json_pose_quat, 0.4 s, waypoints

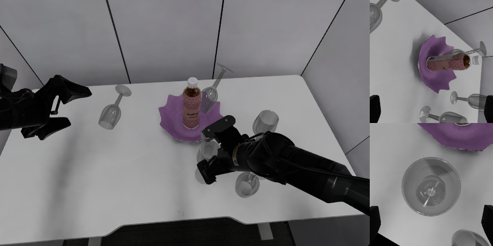R 275 -95 181, 43 23 -87, 49 -87 1, 99. L 355 232 318, 57 -52 -63, 18 -67 72, 99. Camera 28 8 702, 57 -4 -82, -7 -100 0
{"right": {"position": [0.275, -0.095, 0.181], "rotation": [0.061, -0.936, -0.246, -0.243], "gripper": 0.099}, "left": {"position": [0.355, 0.232, 0.318], "rotation": [0.352, 0.881, 0.198, 0.246], "gripper": 0.099}}

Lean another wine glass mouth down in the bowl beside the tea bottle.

{"right": {"position": [0.302, -0.079, 0.131], "rotation": [0.063, -0.935, -0.246, -0.247]}}
